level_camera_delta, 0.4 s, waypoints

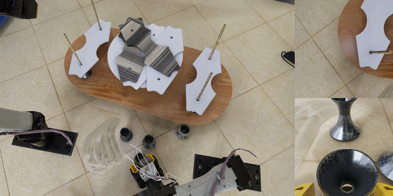R -35 841 111, -48 33 81, 86 1 51, 50. L -359 402 442, 6 88 47, 99 1 -15, 94. Camera 875, -1 91 41, 100 1 0

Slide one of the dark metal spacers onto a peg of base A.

R502500502501502499485 L500500500
